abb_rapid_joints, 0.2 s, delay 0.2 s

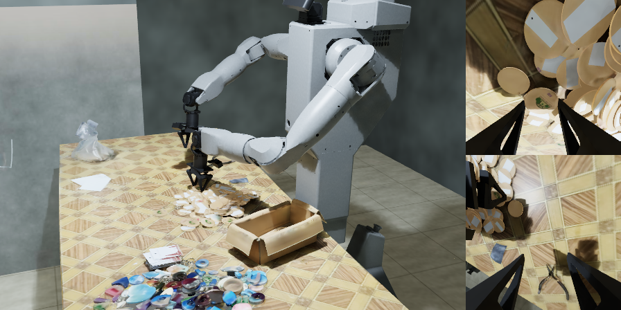R joints -12 -84 39 109 -69 -54 13, 432 -421 140, 13 23 -97, 49 -86 -14, 69. L joints 47 4 -83 -76 -47 0 80, 462 -220 31, 8 -4 -100, -29 95 -6, 53. Camera 1023 1691 894, -33 -88 -34, -94 35 0
T_ROB_R: MoveAbsJ [-12.0,-84.0,39.1,109.5,-69.5,-54.0,12.6], vmax, fine, tool0;
T_ROB_R: g_MoveTo 68.7;
T_ROB_L: MoveAbsJ [47.1,4.0,-82.8,-75.8,-46.9,0.1,79.6], vmax, fine, tool0;
T_ROB_L: g_MoveTo 52.7;

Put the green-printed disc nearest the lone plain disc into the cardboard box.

T_ROB_R: MoveAbsJ [-26.3,-82.8,54.0,111.2,-72.7,-54.5,8.4], vmax, fine, tool0;
T_ROB_R: g_MoveTo 69.9;
T_ROB_L: MoveAbsJ [49.1,14.0,-80.5,-91.0,-43.4,2.0,84.9], vmax, fine, tool0;
T_ROB_L: g_MoveTo 42.4;
